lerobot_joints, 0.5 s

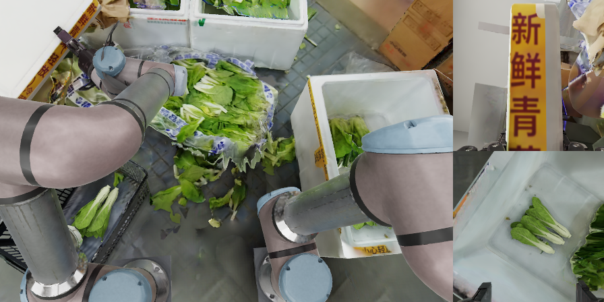R joints 8 -78 107 -118 -90 -26, 205 -708 439, 0 0 -100, 82 57 1, 87. L joints 77 -58 102 -41 36 79, 718 395 462, 74 67 -3, 9 -14 -99, 50. Camera 72 3 1272, 31 -7 -95, -8 -100 5
{"right_j1.pos": 7.8, "right_j2.pos": -78.0, "right_j3.pos": 106.8, "right_j4.pos": -118.3, "right_j5.pos": -89.9, "right_j6.pos": -26.4, "right_grip.pos": 99, "left_j1.pos": 77.3, "left_j2.pos": -57.8, "left_j3.pos": 101.9, "left_j4.pos": -41.1, "left_j5.pos": 35.7, "left_j6.pos": 79.1, "left_grip.pos": 57}

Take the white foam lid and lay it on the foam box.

{"right_j1.pos": 7.8, "right_j2.pos": -78.0, "right_j3.pos": 106.8, "right_j4.pos": -118.3, "right_j5.pos": -89.9, "right_j6.pos": -26.4, "right_grip.pos": 100, "left_j1.pos": 74.6, "left_j2.pos": -68.8, "left_j3.pos": 105.8, "left_j4.pos": -36.7, "left_j5.pos": 35.2, "left_j6.pos": 90.7, "left_grip.pos": 11}
